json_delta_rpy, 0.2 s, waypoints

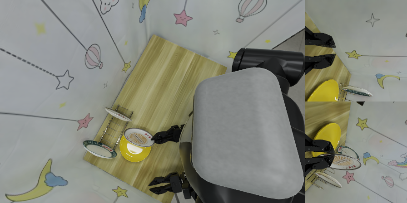R 176 112 109, 77 63 2, 55 -69 48, 5. L 82 344 91, 75 63 -19, 64 -77 1, 17. Camera 216 43 862, 7 -17 -98, -91 -42 0

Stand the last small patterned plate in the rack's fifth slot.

{"right": {"position": {"x": 14.1, "y": 14.6, "z": 7.3}, "rotation": {"roll": 10.4, "pitch": 5.7, "yaw": -3.0}, "grip": 0.00}, "left": {"position": {"x": -0.1, "y": -0.1, "z": -0.1}, "grip": 0.20}}
